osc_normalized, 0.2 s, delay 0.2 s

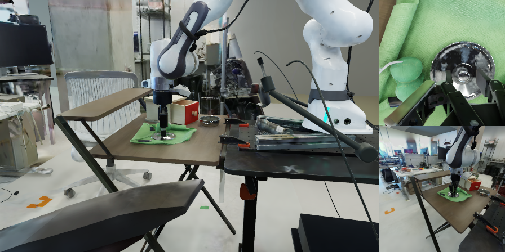R 587 58 23, 0 0 -100, -32 95 0, 40. Camera 248 1110 355, 21 -94 -27, -98 -22 0

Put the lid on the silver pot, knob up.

[0.004, -0.004, 0.018, 0.000, 0.000, 0.000, 0.99]
